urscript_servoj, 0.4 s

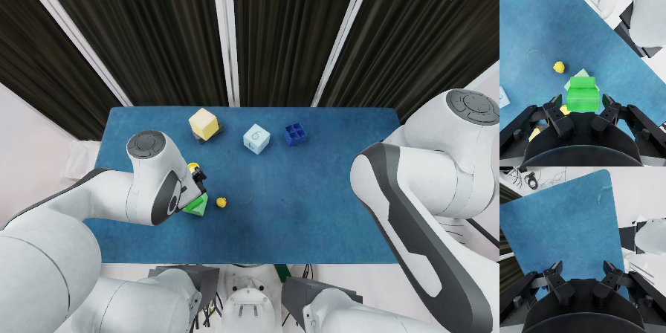R joints -3 -35 2 -157 0 123 52, 347 -258 252, 2 -2 -100, -99 15 -2, 85. L joints -1 -28 -3 -174 -2 146 88, 290 235 120, -2 1 -100, -71 71 2, 85. Camera 114 21 851, 37 4 -93, 12 -99 0
servoj([-0.0498, -0.6124, 0.0355, -2.7449, 0.0076, 2.1501, 0.9062]) # right
rq_move(0) # right
servoj([-0.0209, -0.4824, -0.0452, -3.0423, -0.0304, 2.5465, 1.5359]) # left
rq_move(0) # left

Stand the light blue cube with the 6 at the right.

servoj([-0.0084, -0.3969, 0.1378, -2.6339, 0.0696, 2.2376, 1.0926]) # right
servoj([0.0039, -0.7328, 0.0091, -3.0081, 0.0040, 2.2730, 1.5799]) # left
rq_move(1) # left
